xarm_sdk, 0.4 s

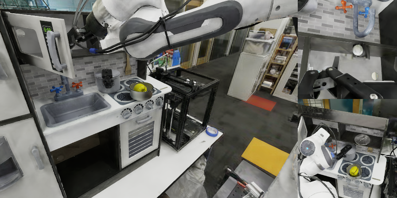R 695 331 788, 78 24 -57, -30 95 -1, 88. Camera 91 531 904, 65 -59 -48, -65 -76 5
arm.set_servo_cartesian([695.2, 330.6, 788.1, -178.7, 55.1, -161.2])
arm.set_gripper_position(850)

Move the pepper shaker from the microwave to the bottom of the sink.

arm.set_servo_cartesian([722.7, 345.2, 797.5, -179.7, 57.2, -161.9])
